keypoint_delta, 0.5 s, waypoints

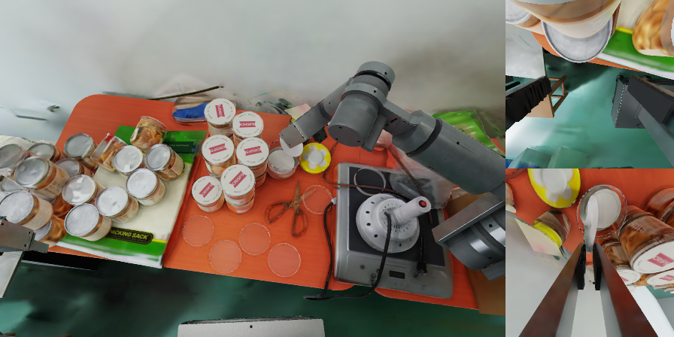R 117 595 384, -25 93 28, -75 0 -66, 8. L -538 662 94, 0 100 -2, 100 0 5, 96. Camera 781, 1 91 42, 100 -1 0

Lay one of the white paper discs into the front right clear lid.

R498498493498500498504500504
